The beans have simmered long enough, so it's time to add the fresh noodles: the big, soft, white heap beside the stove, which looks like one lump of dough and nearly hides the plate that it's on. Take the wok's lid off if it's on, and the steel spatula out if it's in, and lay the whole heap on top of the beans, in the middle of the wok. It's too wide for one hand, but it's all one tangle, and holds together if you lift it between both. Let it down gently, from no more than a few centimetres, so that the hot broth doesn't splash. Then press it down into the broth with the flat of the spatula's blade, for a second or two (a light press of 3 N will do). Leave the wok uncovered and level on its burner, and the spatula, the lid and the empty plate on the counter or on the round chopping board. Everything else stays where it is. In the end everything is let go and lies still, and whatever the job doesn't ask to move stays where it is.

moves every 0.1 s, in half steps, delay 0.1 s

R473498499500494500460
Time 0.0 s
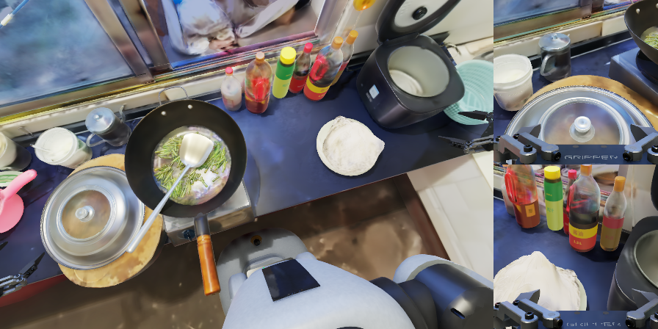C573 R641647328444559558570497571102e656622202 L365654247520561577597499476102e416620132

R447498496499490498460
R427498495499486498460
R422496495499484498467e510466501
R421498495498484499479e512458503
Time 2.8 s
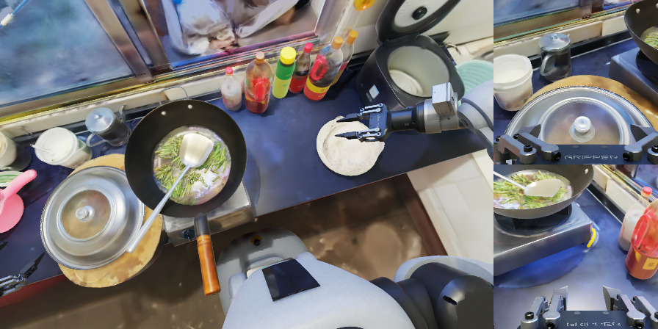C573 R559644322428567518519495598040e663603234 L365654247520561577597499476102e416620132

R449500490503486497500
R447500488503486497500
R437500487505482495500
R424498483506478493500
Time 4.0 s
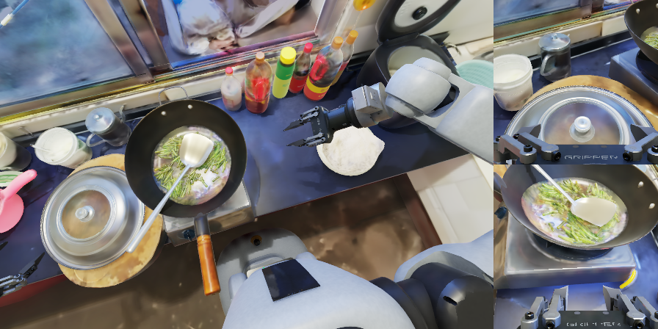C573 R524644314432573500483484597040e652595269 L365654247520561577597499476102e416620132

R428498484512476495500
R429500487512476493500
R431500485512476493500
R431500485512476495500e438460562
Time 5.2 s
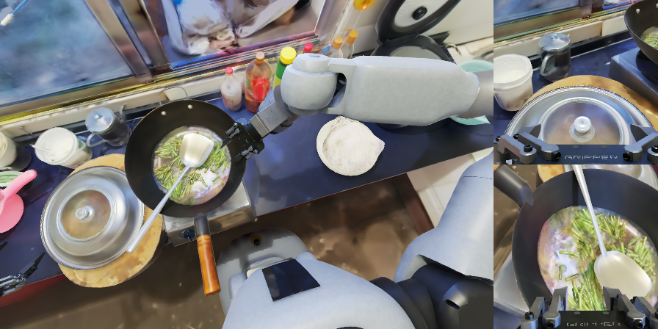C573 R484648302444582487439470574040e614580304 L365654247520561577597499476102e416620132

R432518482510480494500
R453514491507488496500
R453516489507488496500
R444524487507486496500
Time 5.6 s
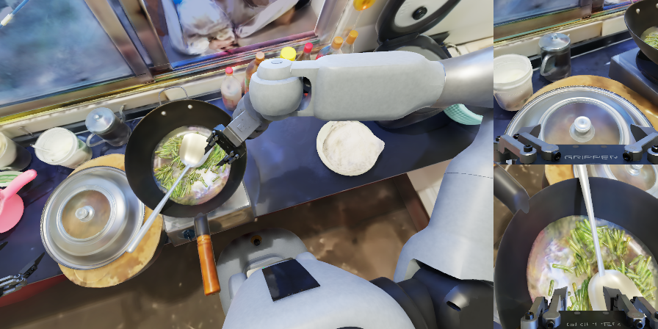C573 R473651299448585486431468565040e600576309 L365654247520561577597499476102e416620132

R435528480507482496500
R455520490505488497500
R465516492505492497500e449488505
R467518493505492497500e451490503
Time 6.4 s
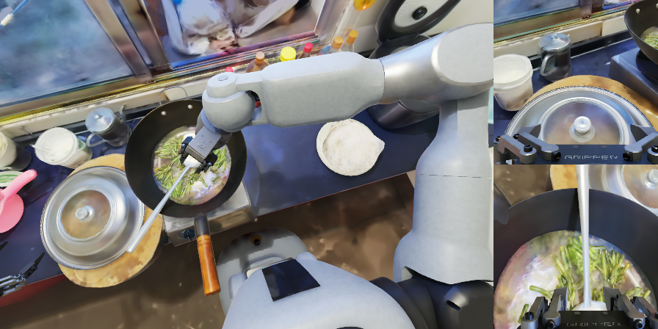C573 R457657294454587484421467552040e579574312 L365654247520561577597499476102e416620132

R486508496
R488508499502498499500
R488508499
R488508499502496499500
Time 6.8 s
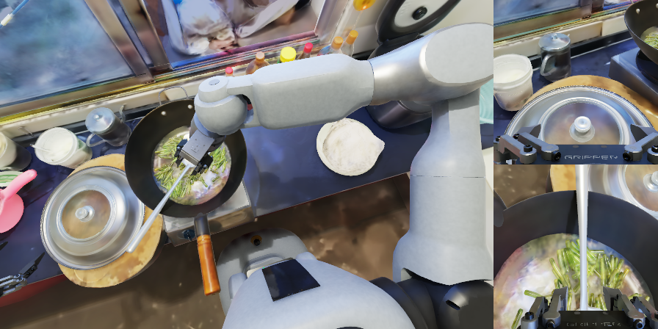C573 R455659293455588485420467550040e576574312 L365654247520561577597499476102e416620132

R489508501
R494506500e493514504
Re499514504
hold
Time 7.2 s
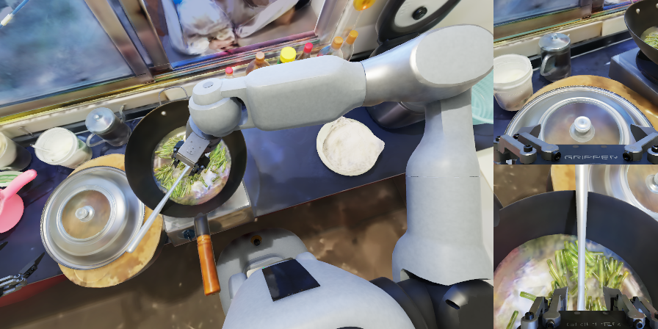C573 R453660292455588485418467548040e573575312 L365654247520561577597499476102e416620132

hold
hold
hold
hold
hold
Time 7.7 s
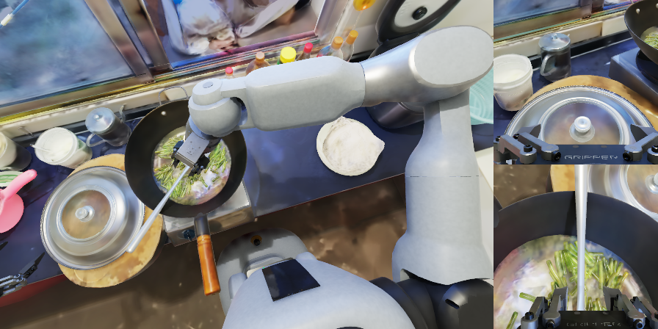C573 R453660292455588485419467548040e573576312 L365654247520561577597499476102e416620132

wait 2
R493518496
R487532494
R486540490498496499500
R491524494
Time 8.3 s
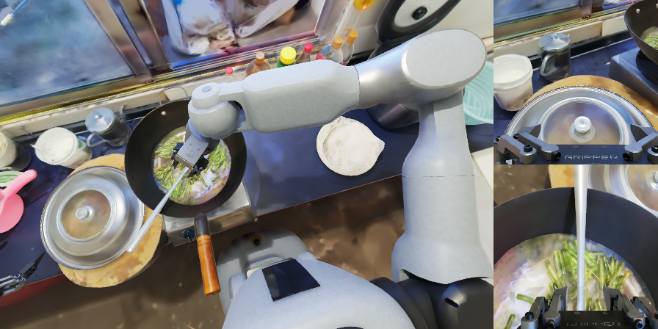C573 R451664292455588485419467548040e572578313 L365654247520561577597499476102e416620132

R491518495
R489518495
R492522492e490528506
R493518494e493528504
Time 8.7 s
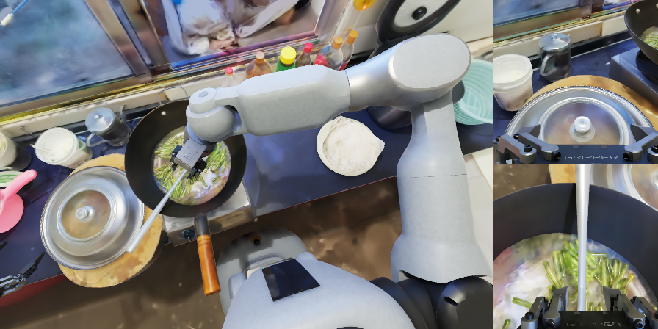C573 R450668292455588484418467547040e570581313 L365654247520561577597499476102e416620132

R494512492
R493510496
R493512494
R493514494
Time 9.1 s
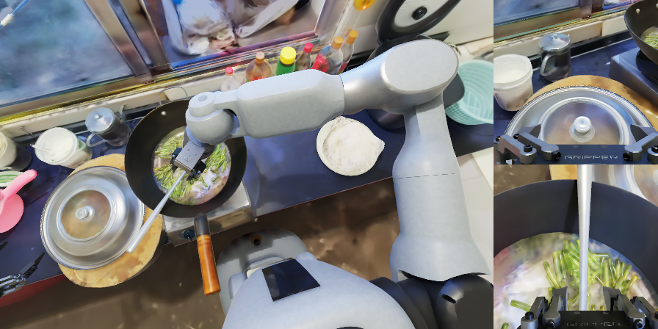C573 R449670292455588484418467547040e569584314 L365654247520561577597499476102e416620132

R497510495
R497504497e498516501
Re498514501
R497500495
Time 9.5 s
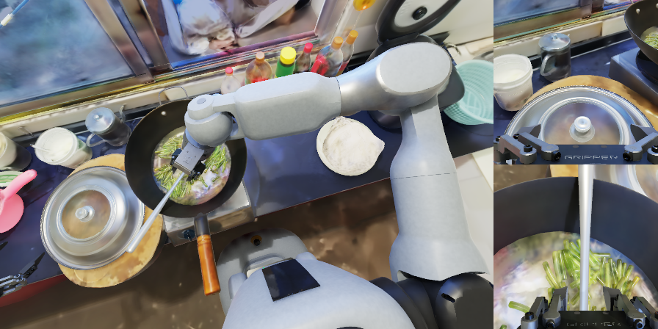C573 R448672291456588484418467547040e568586314 L365654247520561577597499476102e416620132

hold
hold
R501500498500498500460
R500500500500498500460
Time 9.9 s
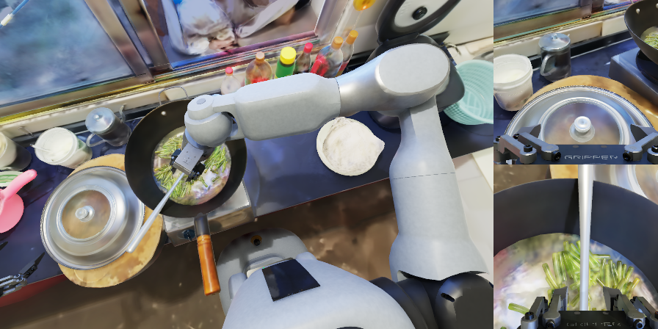C573 R448672291455588484418467547034e568586314 L365654247520561577597499476102e416620132

R500500500500500500472
R500500500500500500490
R500500500500500500490
R501500498500498500490
hold
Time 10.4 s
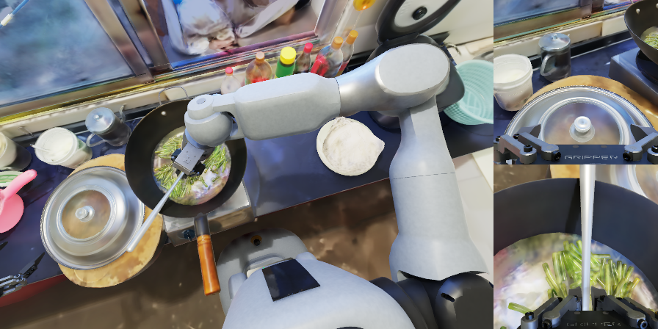C573 R448672291455588483418467547011e568586314 L365654247520561577597499476102e416620132

hold
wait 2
R499478502
R501454504
R503418511
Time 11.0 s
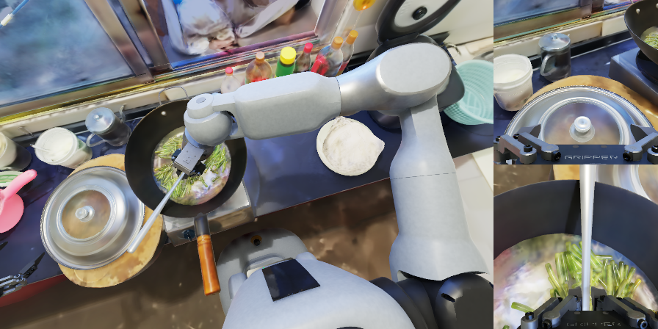C573 R449670291456588483417468546011e569585314 L365654247520561577597499476102e416620132

R509400519
R531404529504498501490
R554418538506494502490
R567452537506494502490e572484495
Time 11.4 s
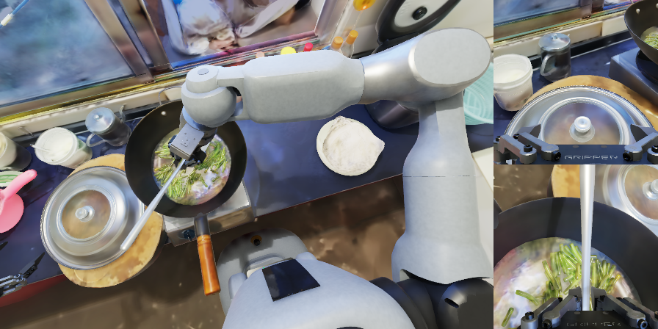C573 R454653294457589483416468544011e574577313 L365654247520561577597499476102e416620132

R568478533506492502490e569500496
R567494527504492501490
R541496517
R543498518502496501490
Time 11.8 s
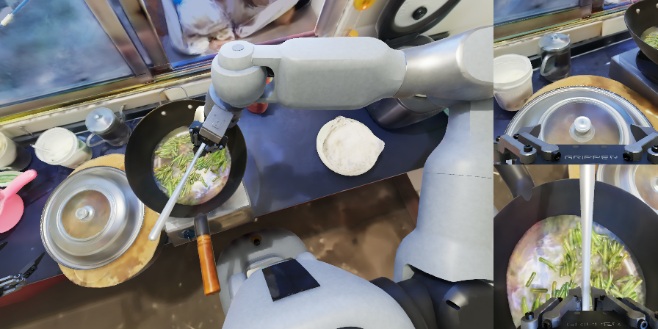C573 R467648301457589484415466539011e587575311 L365654247520561577597499476102e416620132

R557500520504492499490
R570500533504492499490
R541498517
R543500518502496501490
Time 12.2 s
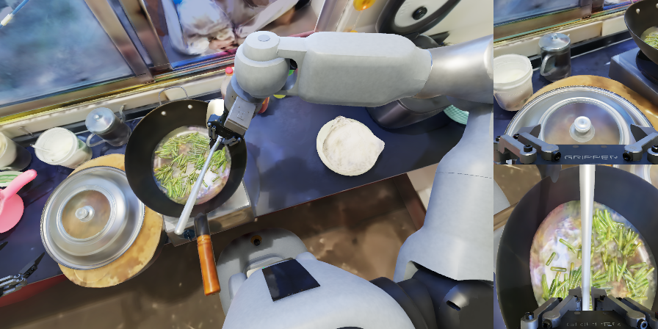C573 R477649305458589484413465534011e597576310 L365654247520561577597499476102e416620132

R557502520504492501490
R570502532506492500490
R543500518504496499490
R541502515504494501490
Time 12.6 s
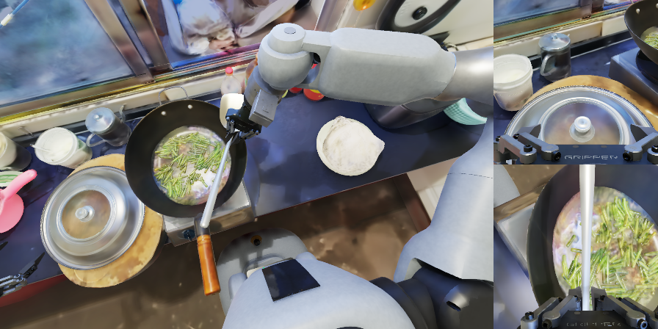C573 R488649310459590484411464528011e605577307 L365654247520561577597499476102e416620132

R557504520504490501490
R571506528504492499490
R543502516504494501490
R542504513504494501490
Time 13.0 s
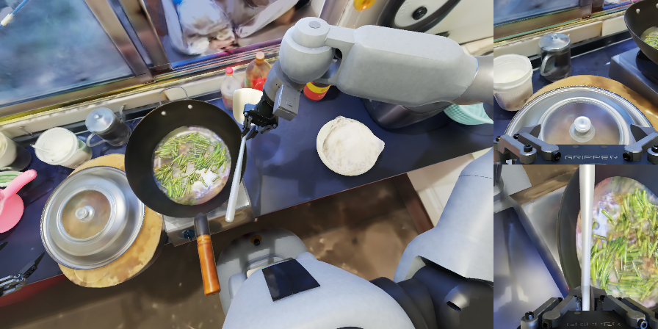C573 R499650314460590485409464522011e614578304 L365654247520561577597499476102e416620132

R555508517506490500490
R570510525506490500490
R542504513504494501490
R542510513504492501490e528496481
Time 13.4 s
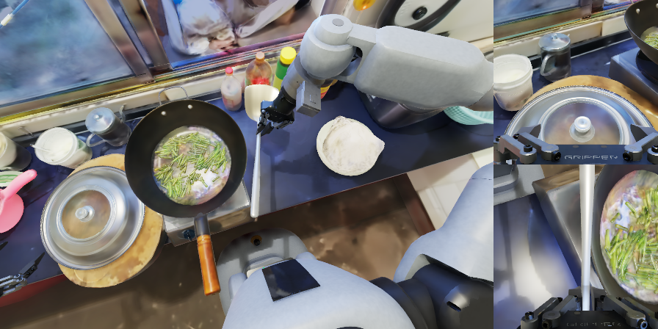C573 R510652318461591485408463514011e621579300 L365654247520561577597499476102e416620132

R554518515506486500490e533498478
R570524525507488498490
R540512513504492501490
R533526509504492501490
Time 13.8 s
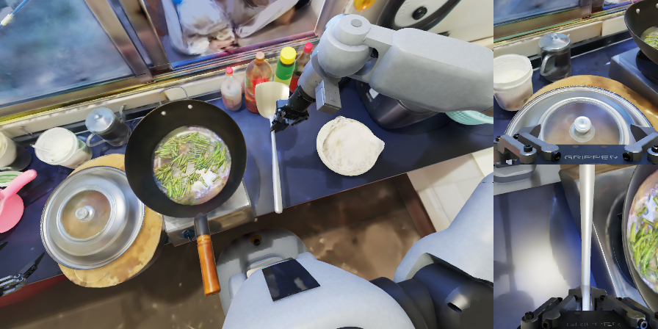C573 R520656321463592486407463505011e627580296 L365654247520561577597499476102e416620132

R539544511506486500490
R549558509506484500490
R526536503504492501490
R515542500502492501490
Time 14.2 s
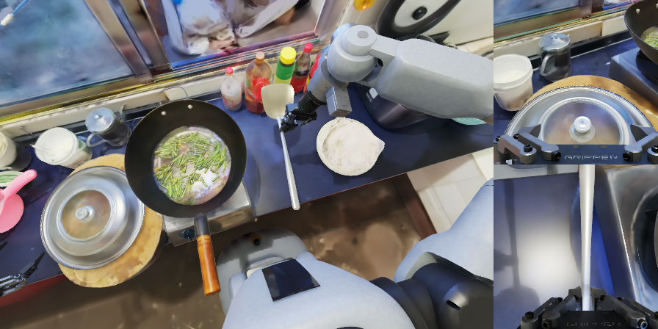C573 R528664324464592487407463495011e631584294 L365654247520561577597499476102e416620132

R510556501506486502490
R519574499506486500490
R513546497502492501490
R502546492502492501490
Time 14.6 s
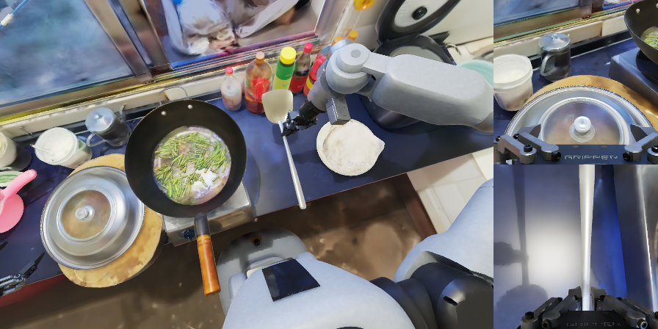C573 R532675325465593489408464485011e632589294 L365654247520561577597499476102e416620132

R498558499506490502490
R500574492504488499490
R498548491500492500490
R496548493500492500490
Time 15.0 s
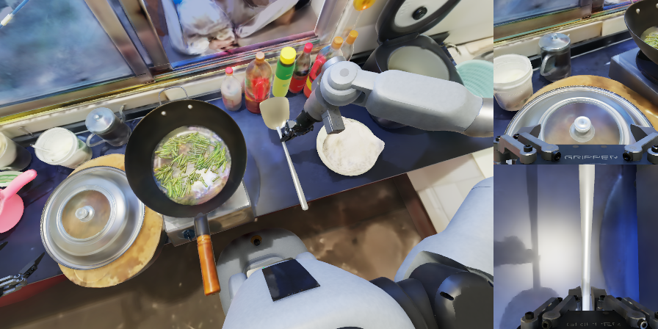C573 R532686325466593490409464477011e632594295 L365654247520561577597499476102e416620132

R496560501506490500490
R496574493504488499490e479506517
R496546493502492501490e482486514
R500544500502494499490
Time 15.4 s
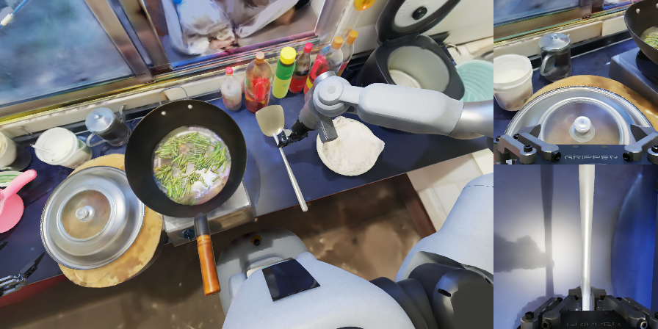C573 R532698324466594490411465470011e630597297 L365654247520561577597499476102e416620132

R498550506504494501490
R499556496502494501490
R499546496e474486518
R496536499e469472521
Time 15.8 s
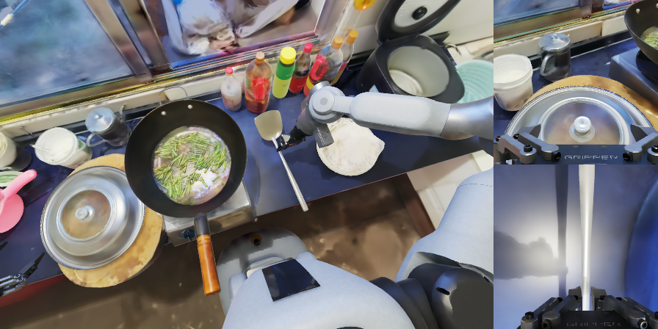C573 R532708324466594491413465466011e627598299 L365654247520561577597499476102e416620132

R503528505
R501520504
R498516501
R498516499e478480513
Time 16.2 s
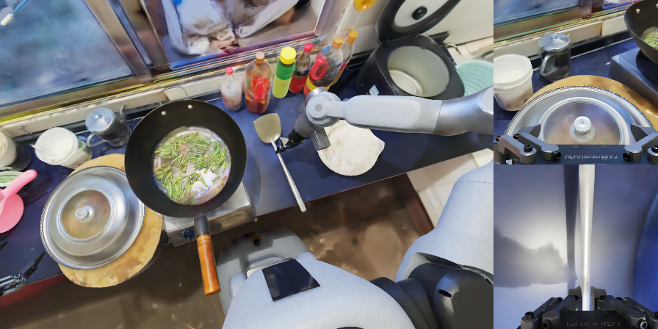C573 R532713325467594491413466465011e623595301 L365654247520561577597499476102e416620132

R498514499e475474514
R501510502
R499510504
R498512501
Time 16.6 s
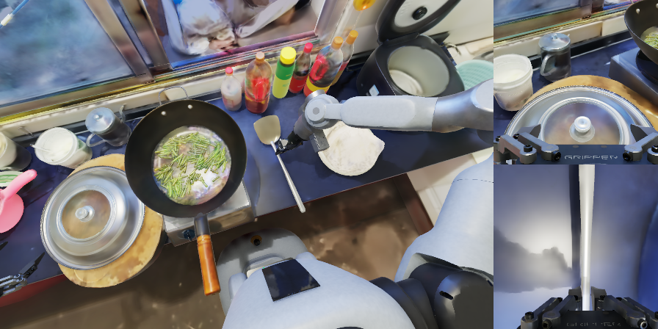C573 R532716325467594491413466465011e620593303 L365654247520561577597499476102e416620132

R498510499e481484509
R498506499e483482510
hold
R497498503
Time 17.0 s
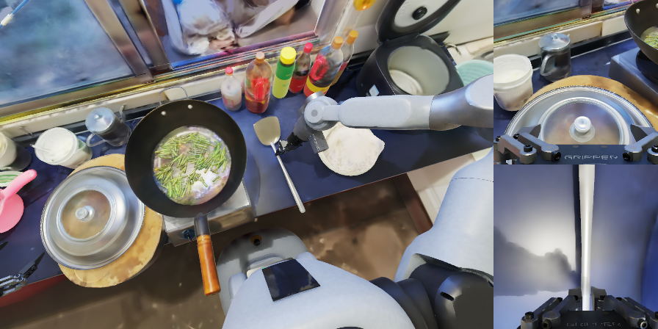C573 R532717324467594491413466465011e618591304 L365654247520561577597499476102e416620132

R496498501
R495498503
R498498501
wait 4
R500498500500498500540 L523496515500506500478
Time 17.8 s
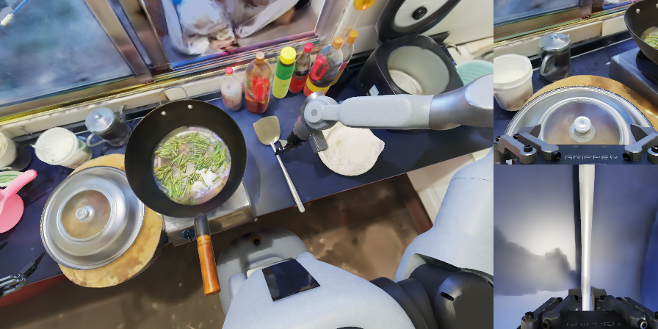C573 R532717325467594491413466465011e618591304 L365654247520561577597499476102e416620132

R500496500500498500540 L544494531500510500478
R500496500501500498540 L561492542502514501484e492470498
R501496498501500498540e491482504 L565492543502516501500e490462497
R499496498500498500530e489480503 L566494541500516500500
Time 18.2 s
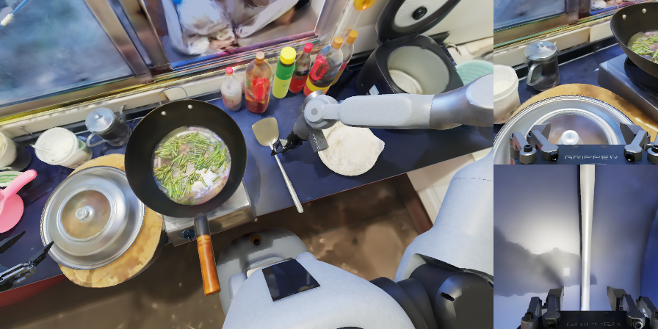C573 R532716325467594491413466465055e618590304 L374652253525560576595499470081e415618132

R503498497500498500518 L545494531500510500500
R507478498500500500506 L546496529500510500500
R509454498 L555492536502512501500e486472506
R508442500e512454485 L566490545502516501500e481466509
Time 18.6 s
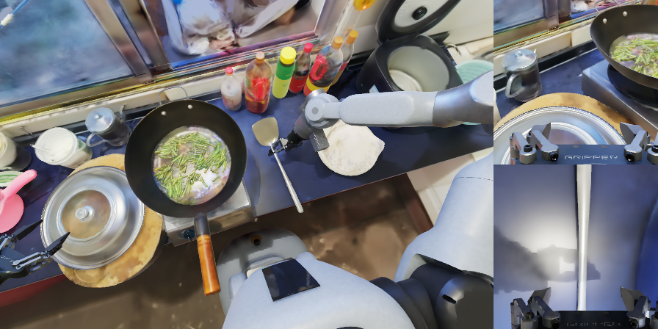C573 R532713325467594491413466465079e617587304 L383651259531560574593499463080e413615133

R507460498e502460492 L546496527500512500500
R517466492496508501500 L546494529500512500500
R526462486489514501500 L553494535500512500500
R534454491491518502500 L567492543502516499500
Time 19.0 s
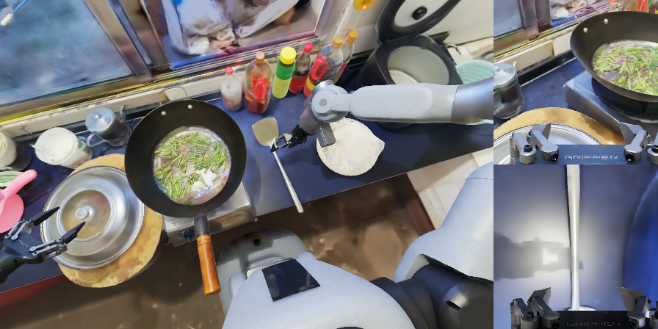C573 R534704324465593490412464470079e620580301 L393650266537560571589499455080e410610135

R524468496495512503500 L546494527502510499500e484482512
R523472492493512502500 L546494527500510500500e484478514
R528470487491518504500e526476472 L555494534499512502500
R532464490491520504500e532474465 L568492541502516501500
